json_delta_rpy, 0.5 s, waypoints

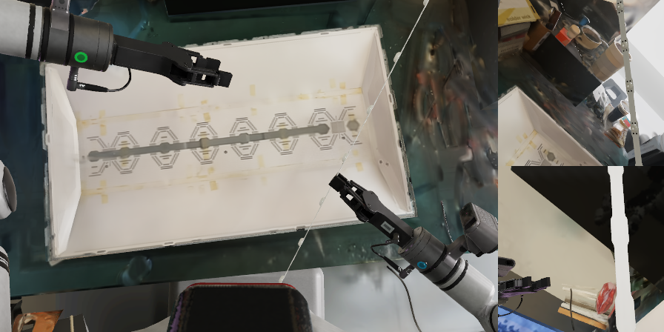R 250 -149 230, 65 76 -2, 37 -34 -86, 14. L 382 41 362, 1 -85 -52, -68 -39 63, 37. Camera 158 -3 897, 17 0 -98, 0 -100 0

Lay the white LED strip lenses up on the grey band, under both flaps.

{"right": {"position": {"x": 26.7, "y": 46.6, "z": 30.5}, "rotation": {"roll": 18.0, "pitch": -9.2, "yaw": -3.4}, "grip": 0.00}, "left": {"position": {"x": -15.4, "y": -72.0, "z": 1.1}, "rotation": {"roll": -6.3, "pitch": 6.0, "yaw": -10.3}, "grip": 0.55}}
